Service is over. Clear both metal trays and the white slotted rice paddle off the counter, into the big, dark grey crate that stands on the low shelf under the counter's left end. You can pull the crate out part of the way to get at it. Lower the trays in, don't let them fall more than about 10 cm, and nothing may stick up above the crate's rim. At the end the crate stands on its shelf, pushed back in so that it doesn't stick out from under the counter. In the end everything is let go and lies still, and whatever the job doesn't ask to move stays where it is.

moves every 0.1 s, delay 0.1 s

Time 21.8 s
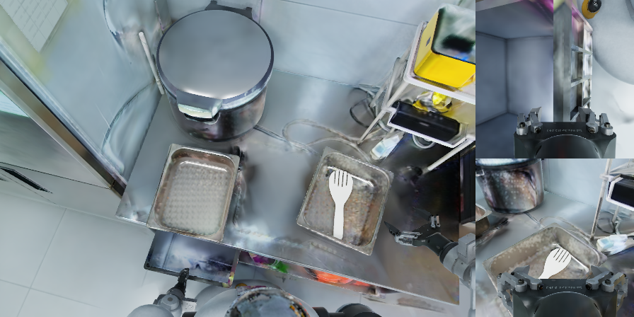C567 R618752313465561571591503542102e622712173 L446898277509588546483547413064e406760194

L501495496
L499490494
L497486495
L495486497
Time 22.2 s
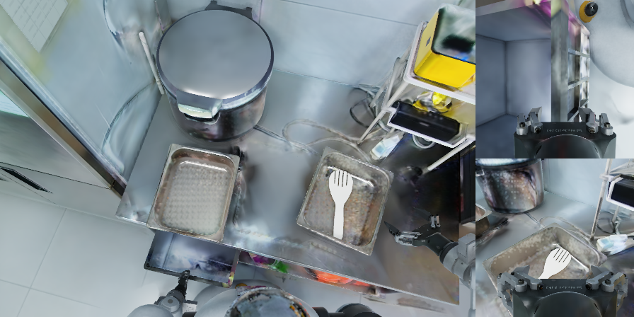C567 R618752313465561571591503542102e622712173 L446895275510589545482546413064e405759193

L497489498
L496489499
L495486500
L494485500
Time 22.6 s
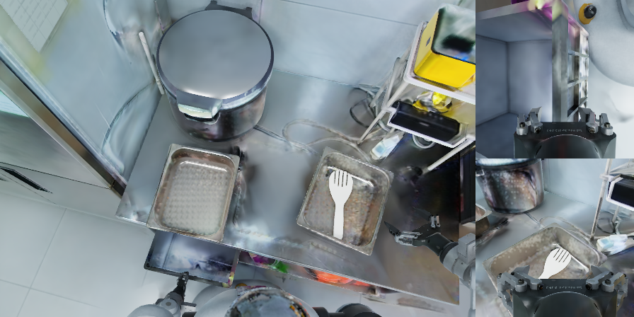C567 R618752313465561571591503542102e622712173 L446891273510589545482546413064e402755191

L496484501501501500500
L496484500
L495485500
L496485500
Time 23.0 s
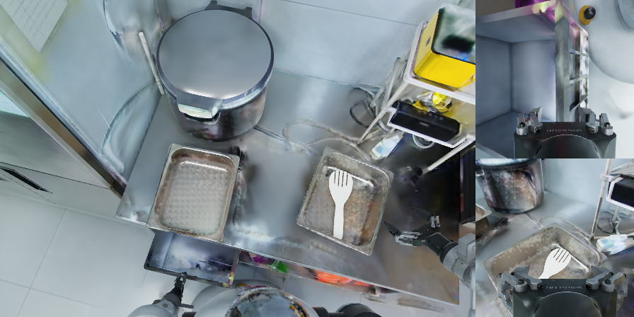C567 R618752313465561571591503542102e622712173 L445885272510588546481547414064e399751189

L496485500
L496489501
L496489503500501500500
L494487504
